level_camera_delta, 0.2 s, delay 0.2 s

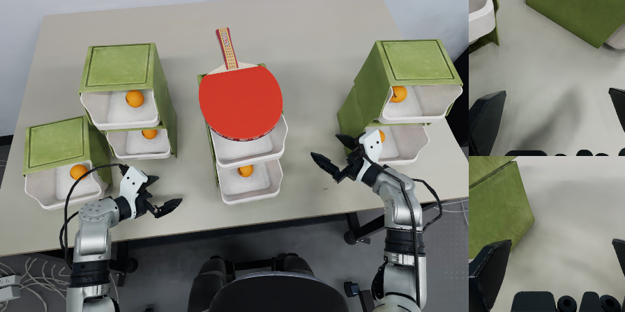R 217 596 314, -63 28 73, 78 17 61, 86. L -162 657 229, 65 53 55, 72 -18 -67, 86. Camera 694, 0 90 44, 100 0 0

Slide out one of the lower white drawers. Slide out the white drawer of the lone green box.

R488503482508492488487 L482502485505502514486
